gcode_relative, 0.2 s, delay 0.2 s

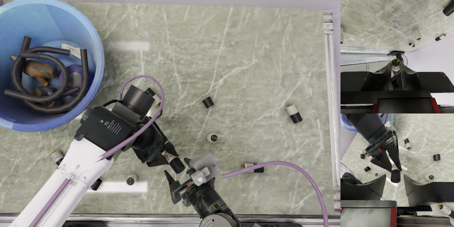R 227 -5 166, 68 54 -49, 50 -84 -22, 56. L 253 15 144, -22 -48 -85, 69 -69 21, 26. Camera 307 29 701, 10 -3 -99, 2 -100 3

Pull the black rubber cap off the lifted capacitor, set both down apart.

T1 G91 G1 X0.0 Y-3.4 Z-3.8 A0.7 B0.3 C1.1 S13.9
T2 G91 G1 X0.1 Y-0.1 Z-0.1 A0.0 B0.0 C0.0 S0.0
